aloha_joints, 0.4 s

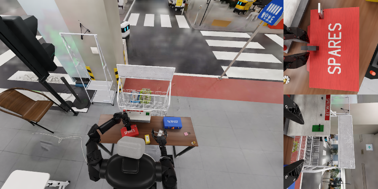R joints 42 -10 -2 -129 -9 -5 7, 413 -216 248, 98 19 2, 19 -98 2, 98. L joints -53 32 -69 -80 -35 -25 -83, 467 121 73, 1 0 -100, -36 93 -1, 27. Camera -45 -56 1357, 62 2 -79, 5 -100 1
[-0.930, 0.558, -1.198, -1.390, -0.619, -0.440, -1.451, 0.27, 0.736, -0.173, -0.033, -2.256, -0.160, -0.081, 0.131, 1.00]

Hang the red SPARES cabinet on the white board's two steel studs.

[-0.930, 0.557, -1.198, -1.389, -0.619, -0.440, -1.451, 0.19, 0.736, -0.173, -0.033, -2.256, -0.160, -0.081, 0.131, 1.00]
